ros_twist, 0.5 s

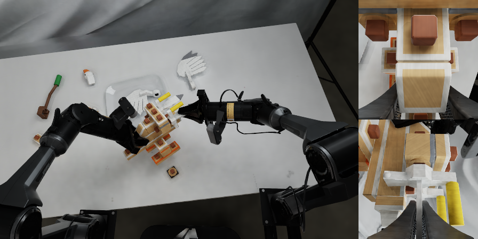R 285 -23 192, 23 94 -24, 29 17 94, 4. L 234 112 154, -2 -57 -82, -82 -46 34, 31. Camera -20 -13 840, 40 1 -92, -11 -99 -6

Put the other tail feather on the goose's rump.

right_twist: {linear: {x: 0.000, y: 0.000, z: -0.001}, angular: {x: 0.00, y: 0.00, z: 0.00}}
right_gripper: {position: 0.000}
left_twist: {linear: {x: -0.002, y: 0.000, z: 0.001}, angular: {x: 0.00, y: 0.00, z: -0.01}}
left_gripper: {position: 0.000}
